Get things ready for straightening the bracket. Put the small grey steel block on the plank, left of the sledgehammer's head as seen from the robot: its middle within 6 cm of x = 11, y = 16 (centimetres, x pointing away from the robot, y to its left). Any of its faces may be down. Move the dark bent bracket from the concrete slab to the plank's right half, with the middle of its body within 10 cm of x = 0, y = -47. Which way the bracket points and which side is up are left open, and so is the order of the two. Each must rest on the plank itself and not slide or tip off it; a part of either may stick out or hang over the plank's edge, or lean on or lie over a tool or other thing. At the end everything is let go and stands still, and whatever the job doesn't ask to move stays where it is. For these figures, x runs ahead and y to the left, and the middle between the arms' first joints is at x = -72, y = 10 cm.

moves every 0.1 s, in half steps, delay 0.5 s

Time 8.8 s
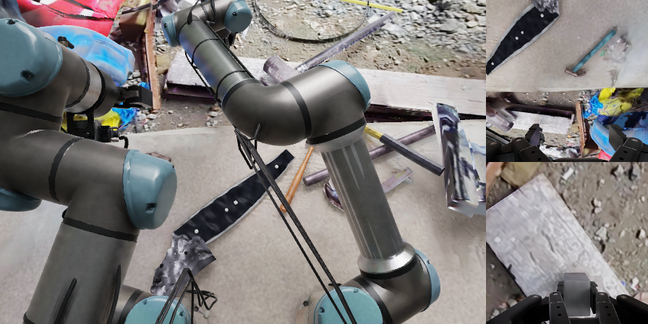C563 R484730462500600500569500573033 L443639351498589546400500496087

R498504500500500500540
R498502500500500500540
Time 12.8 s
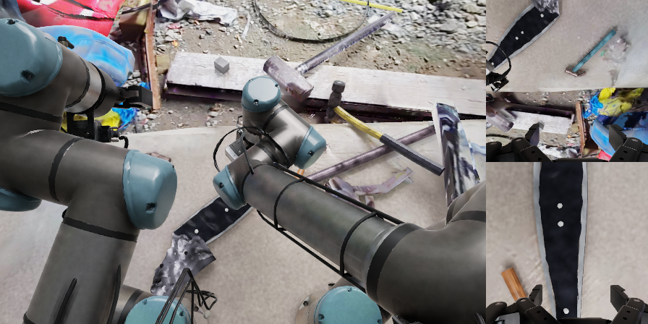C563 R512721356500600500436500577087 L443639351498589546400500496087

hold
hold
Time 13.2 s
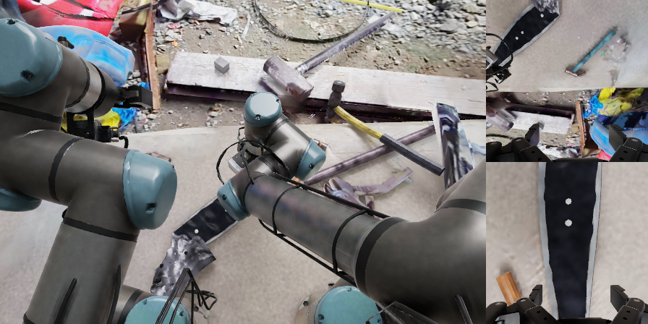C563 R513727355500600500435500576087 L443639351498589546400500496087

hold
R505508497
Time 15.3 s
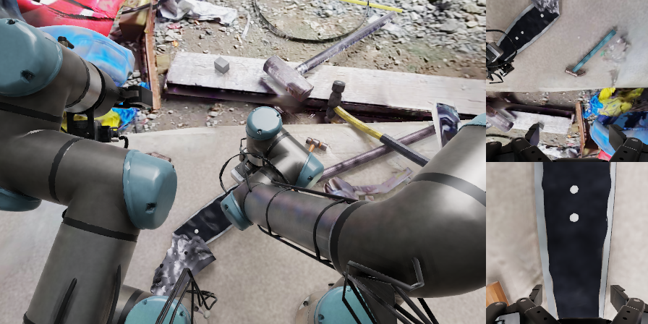C563 R514738353500600500435500576087 L443639351498589546400500496087

R504488503485502520460
R503482505478504527460
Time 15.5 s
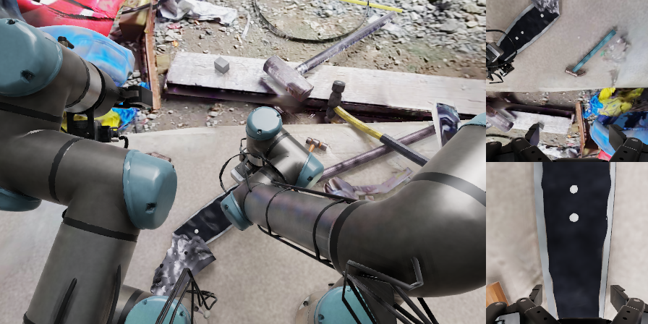C563 R514738353500600500435500576076 L443639351498589546400500496087

R505468507468506540490
R507458509460508551490
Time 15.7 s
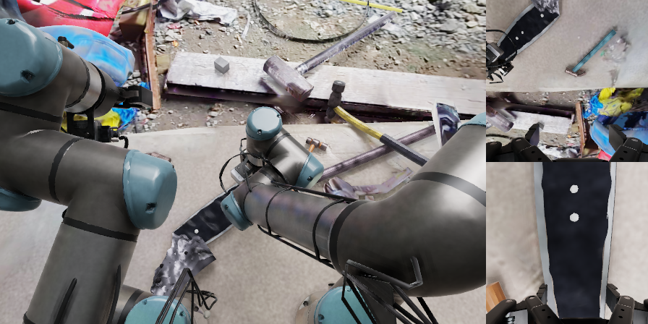C563 R514738353500600499435500576075 L443639351498589546400500496087

R510442512453510560490
R514430516450512568490
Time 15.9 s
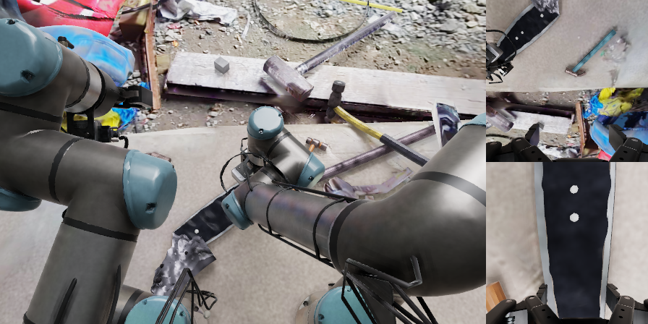C563 R514738353498600498435500576075 L443639351498589546400500496087

R517418521452514566490
R519410523455516564490
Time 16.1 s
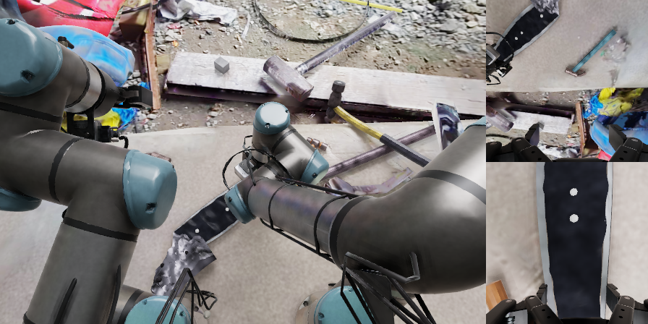C563 R514737353492599493436500577075 L443639351498589546400500496087

R520404527462516557490
R522402527469516550490
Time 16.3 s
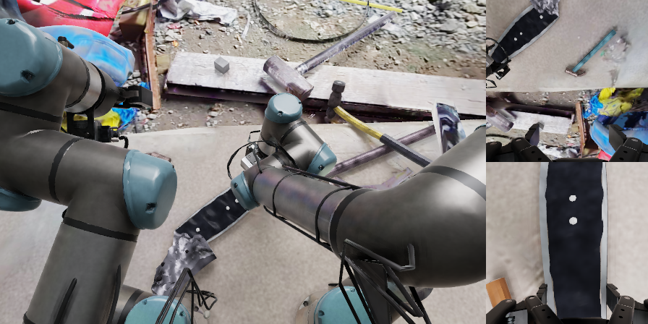C563 R515733354478596481438501578075 L443639351498589546400500496087

R521412525477514537490
R519426521484512526490
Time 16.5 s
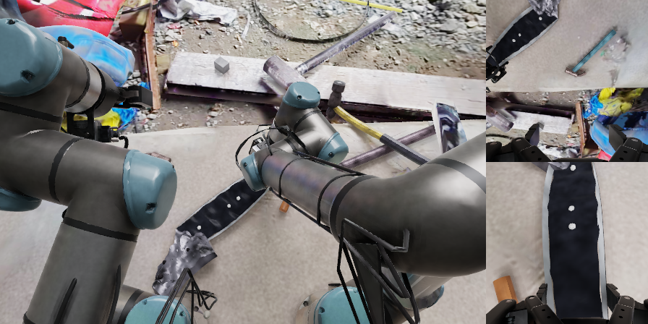C563 R516730354468591474439501579075 L443639351498589546400500496087

R512448516492510517490
R507466509495506509490
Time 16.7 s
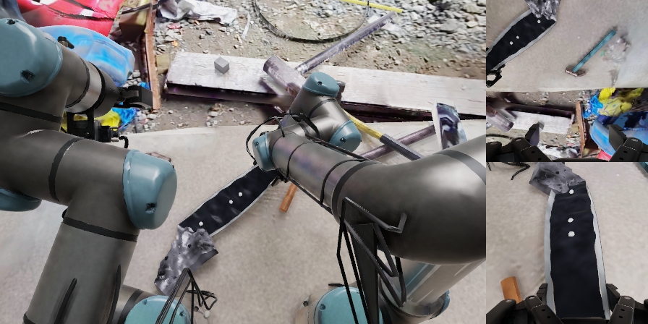C563 R517725355456583467442501581075 L443639351498589546400500496087

R503480507497504506490
R501486504
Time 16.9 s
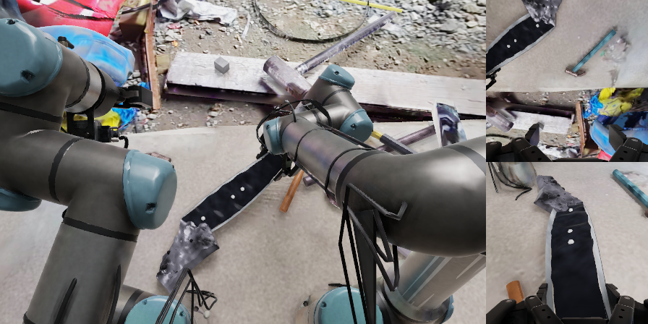C563 R519718357445575463445501583075 L443639351498589546400500496087

R500490502
R500494502
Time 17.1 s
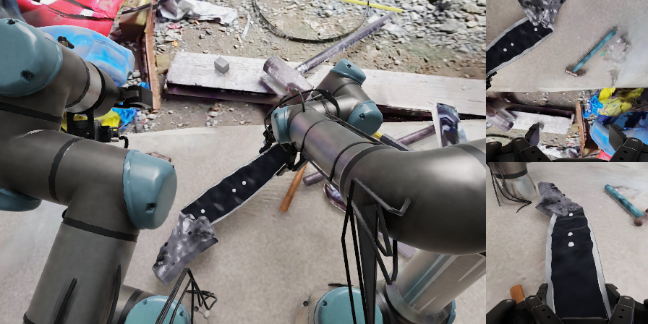C563 R519716358442572462446501584075 L443639351498589546400500496087

R500494502
R498494502
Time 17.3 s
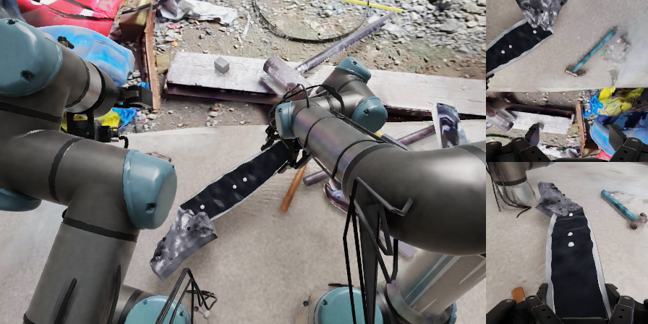C563 R520714359441571462447501585075 L443639351498589546400500496087

R505482507502508500490
R510470514502514500490
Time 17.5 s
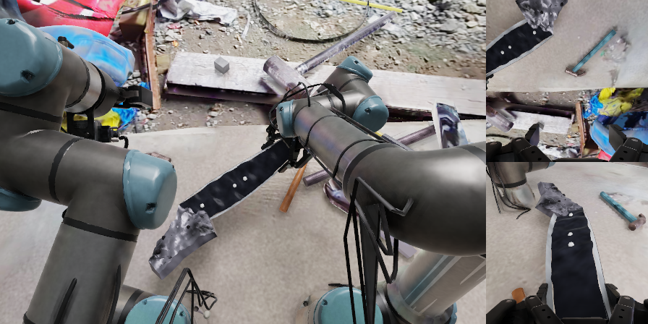C563 R520714359440571462447501585075 L443639351498589546400500496087

R525450526502530500490
R537434538500546500490
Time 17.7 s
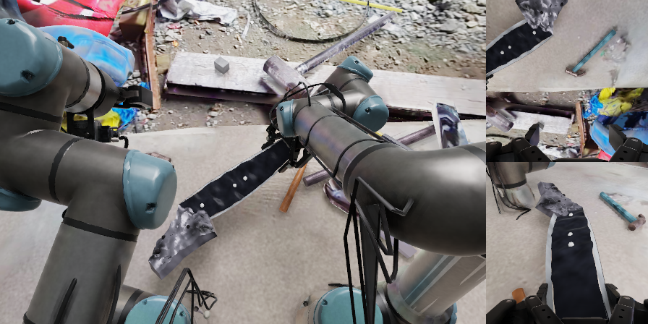C563 R520713359440571463448501585075 L443639351498589546400500496087

R553424552500564502490
R568420564500580502490
R578428574502592502490
R586440579502600502490
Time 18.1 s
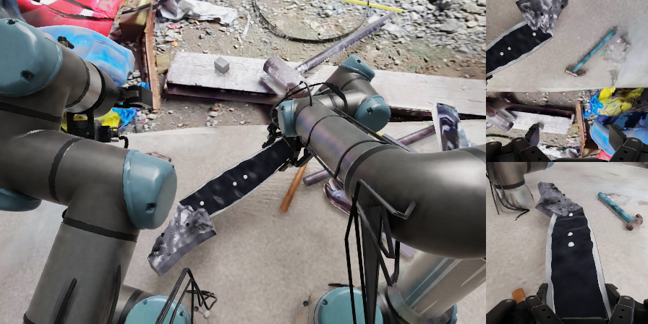C563 R521712360439571465451500587075 L443639351498589546400500496087

R589454581502604502490
R591468584502604502490
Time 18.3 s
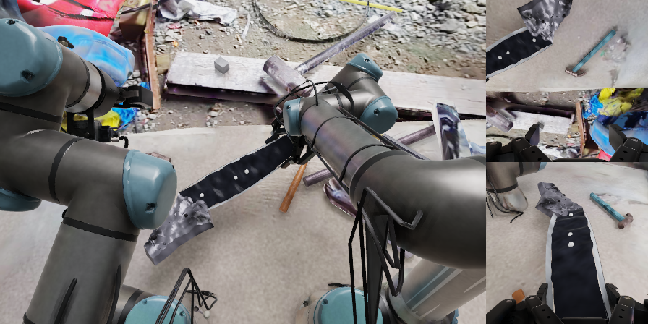C563 R524707363435571474463501593075 L443639351498589546400500496087

R593478584502606502490
R595486584502606502490
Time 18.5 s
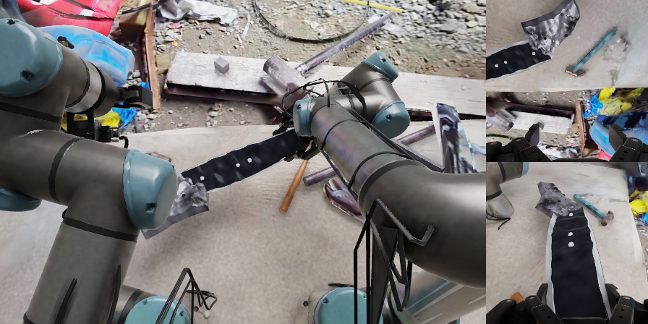C563 R528704366432571483476501597075 L443639351498589546400500496087

R597488584502606502490
R597490582502606502490
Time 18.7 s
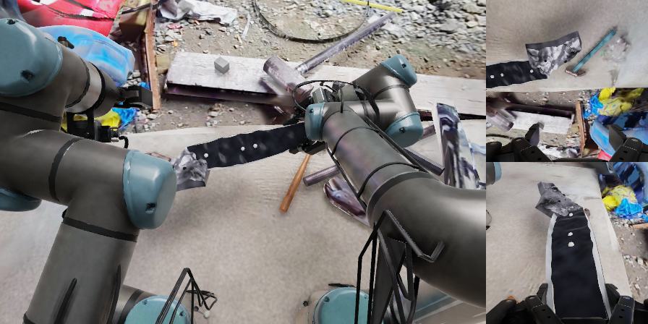C563 R533701371430571498497500600075 L443639351498589546400500496087

R599492583502606502490
R599492583504606503490
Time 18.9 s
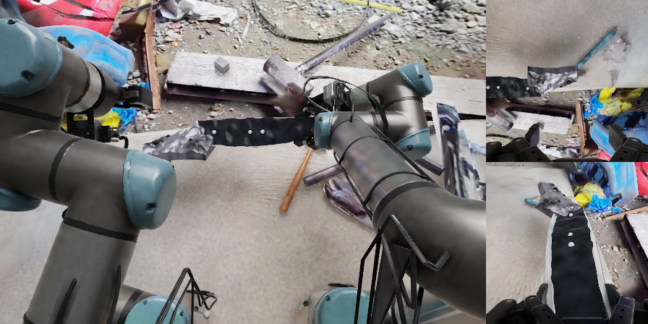C563 R540699377432571517525500597075 L443639351498589546400500496087

R599492583504608503490
R597492582506608503490
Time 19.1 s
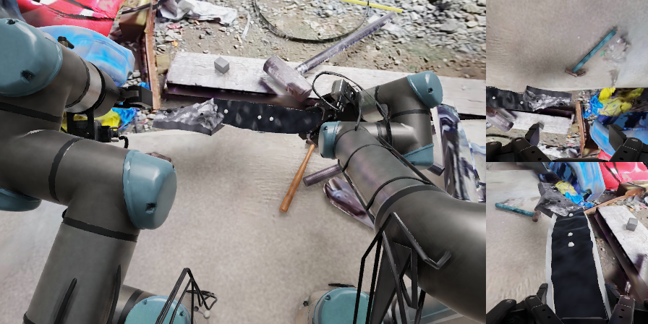C563 R544699381436571528540500592075 L443639351498589546400500496087

R599492583506608503490
R599492583506606503490
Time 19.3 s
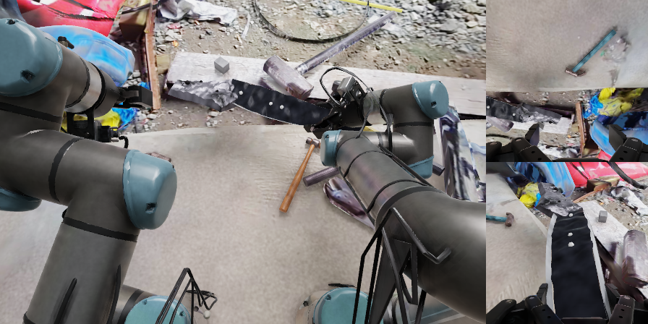C563 R550699386444572541559500580075 L443639351498589546400500496087

R600492581506606503490
R600492581506606503490
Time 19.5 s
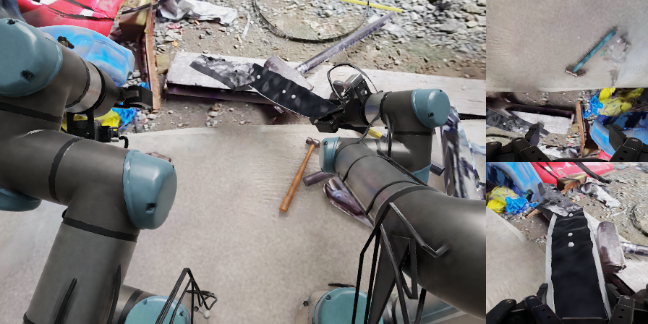C563 R557699392458572556579500561075 L443639351498589546400500496087

R600490581506606501490
R600490581506606499490
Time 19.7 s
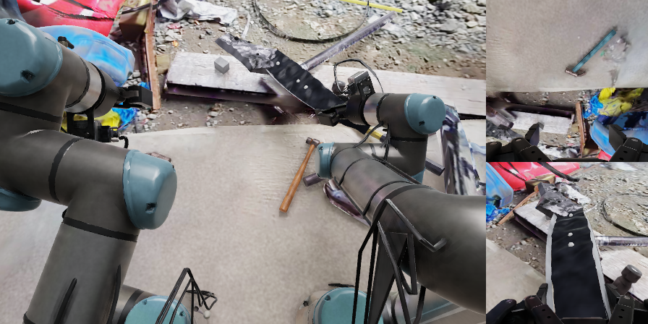C563 R562699396468571562589500547075 L443639351498589546400500496087

R598490579506606499490
R598492579506606499490
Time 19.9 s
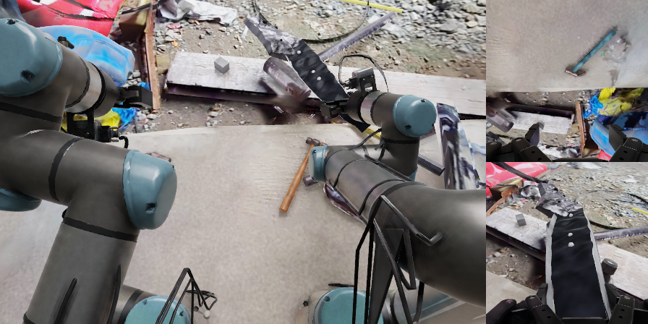C563 R569699402486571569598500520075 L443639351498589546400500496087

R598490577507606497490
R596490576507606497490
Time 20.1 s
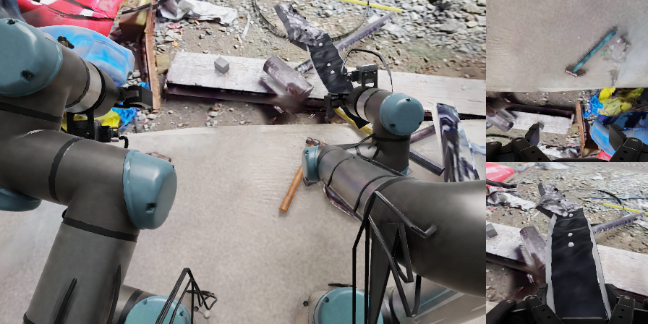C563 R574699406497571571600500504075 L443639351498589546400500496087

R596492576505606497490
R596496576505606495490
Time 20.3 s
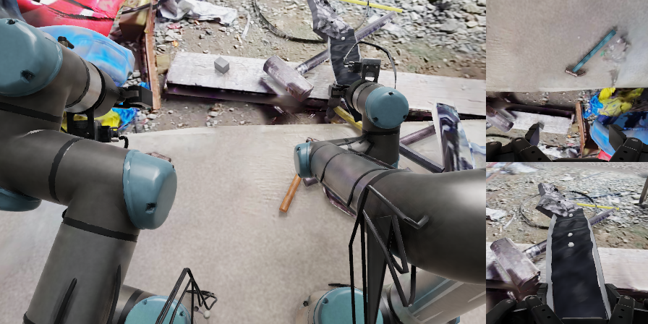C563 R580699411513570570598500482075 L443639351498589546400500496087

R597502574505606495490
R597508574505606495490
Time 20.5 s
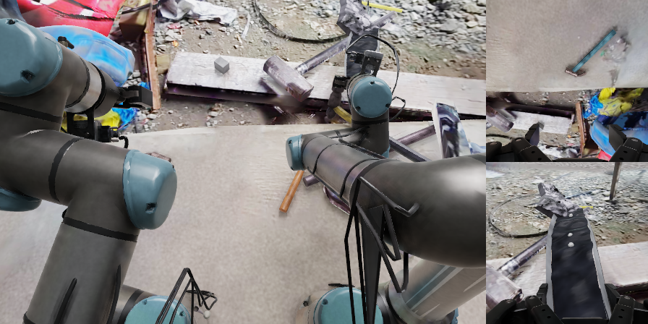C563 R586699415529570566592500460075 L443639351498589546400500496087

R597518574503604494490
R597528572503604494490
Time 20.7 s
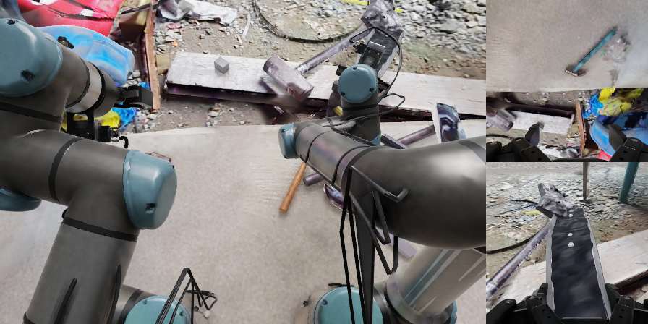C563 R592699420543569558581500441075 L443639351498589546400500496087

R593552570503602494490
R592572566501598494490
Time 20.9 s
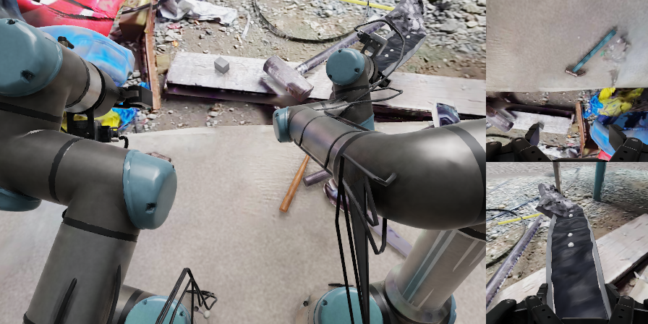C563 R597699424555569547565500424075 L443639351498589546400500496087

R577596555501584494490
R565616543501570494490
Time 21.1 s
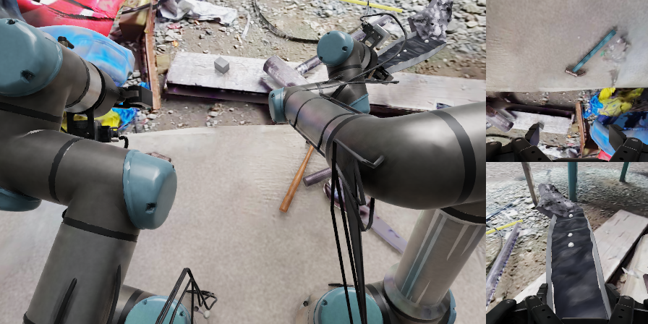C563 R604701430567568531542500409075 L443639351498589546400500496087

R544620529501548496490
R530620518500530498490
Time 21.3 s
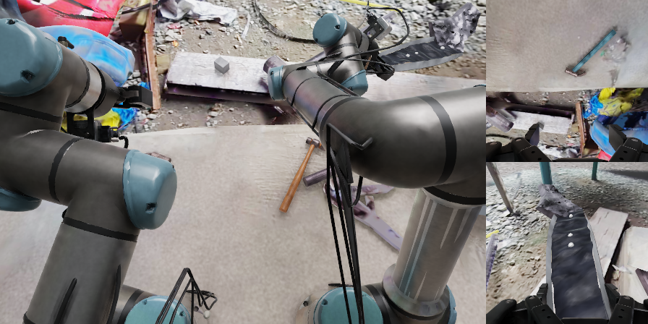C563 R609703433571568519527499404075 L443639351498589546400500496087

R517606510500516498490
R509592505500508500490
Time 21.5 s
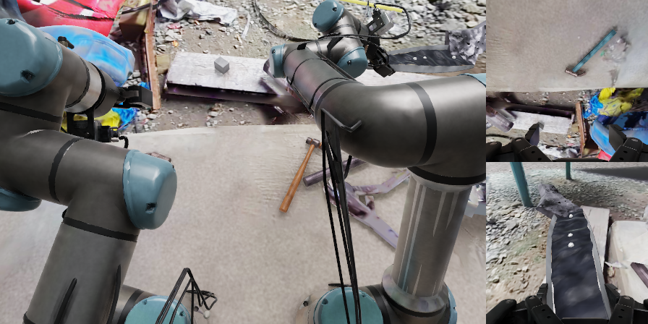C563 R614708437574567505507499400075 L443639351498589546400500496087

R506578503
R504568503
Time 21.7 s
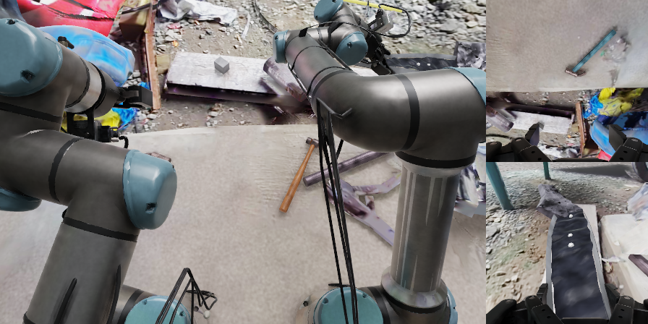C563 R617715440575566494493500400075 L443639351498589546400500496087

R502558502
R502550500
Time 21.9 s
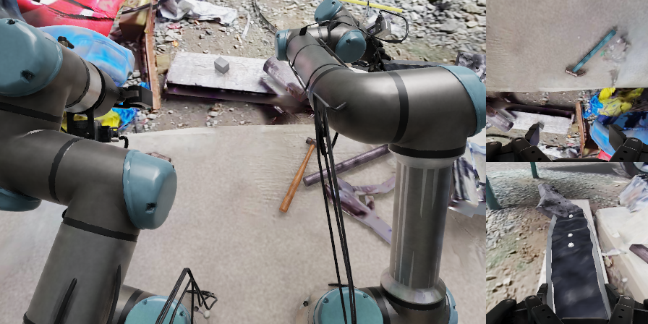C563 R619722441575566490488499401075 L443639351498589546400500496087

R502534500
R502522500
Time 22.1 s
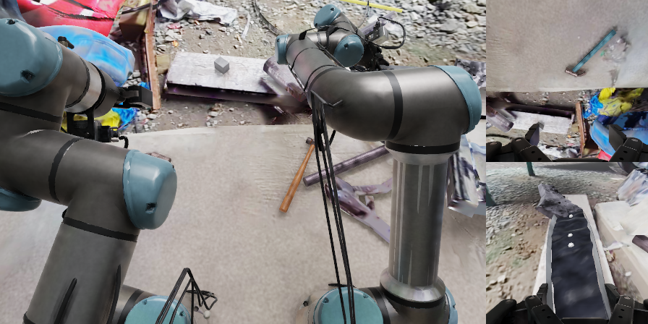C563 R619729441574566489486499401075 L443639351498589546400500496087

R502512498
R502506498
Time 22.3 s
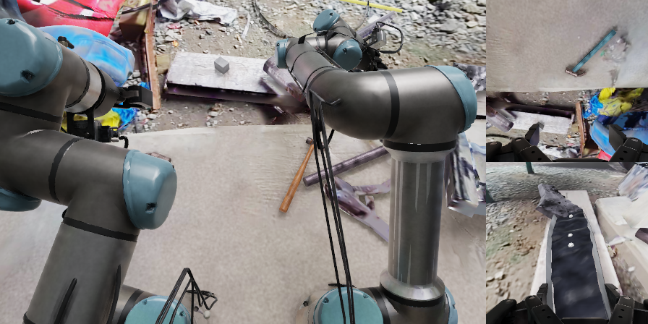C563 R619732441574566489486499401075 L443639351498589546400500496087

hold
hold
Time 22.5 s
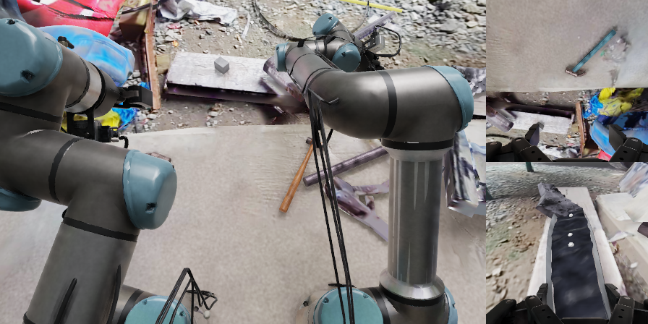C563 R619735441574566489486500401075 L443639351498589546400500496087

hold
hold
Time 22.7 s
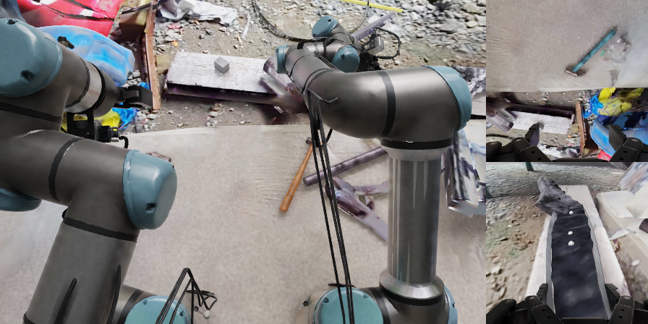C563 R619736441574566489486500401075 L443639351498589546400500496087

R500498500500500498514
R500498500500500498513
